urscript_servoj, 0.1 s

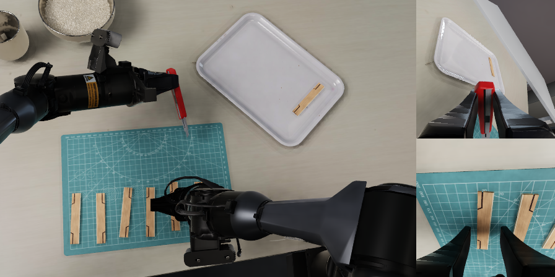R joints 70 97 -36 -22 31 -92, 159 -98 21, 23 -4 -97, 12 99 -1, 33. L joints -31 119 -68 72 -58 -94, 360 -69 109, 14 -95 -29, -58 -31 75, 16. Camera -2 -1 850, 31 -15 -94, -16 -98 10
servoj([1.2234, 1.6959, -0.6223, -0.3785, 0.5440, -1.6017]) # right
rq_move(168) # right
servoj([-0.5448, 2.0836, -1.1895, 1.2575, -1.0067, -1.6351]) # left
rq_move(212) # left

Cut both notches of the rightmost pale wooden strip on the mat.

servoj([1.2206, 1.7195, -0.6196, -0.3851, 0.5310, -1.5773]) # right
rq_move(165) # right
rq_move(255) # left
